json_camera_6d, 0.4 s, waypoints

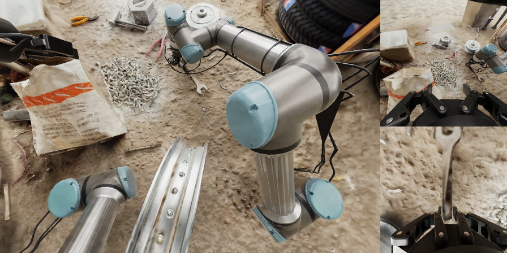R -50 -352 820, 0 12 99, -81 59 -7, 34. L -335 -183 382, 3 -24 97, 100 -2 -4, 88. Camera 734, -3 -27 -96
{"right": {"position": [-0.050, -0.352, 0.820], "rotation": [0.591, 0.801, -0.096, -0.806, 0.588, -0.066], "gripper": 0.034}, "left": {"position": [-0.335, -0.183, 0.382], "rotation": [-0.029, -0.971, -0.238, 0.999, -0.021, -0.038], "gripper": 0.088}}

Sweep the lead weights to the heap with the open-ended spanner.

{"right": {"position": [-0.007, -0.413, 0.833], "rotation": [0.986, 0.137, 0.097, -0.117, 0.975, -0.188], "gripper": 0.000}, "left": {"position": [-0.335, -0.183, 0.382], "rotation": [-0.029, -0.971, -0.238, 0.999, -0.021, -0.038], "gripper": 0.088}}
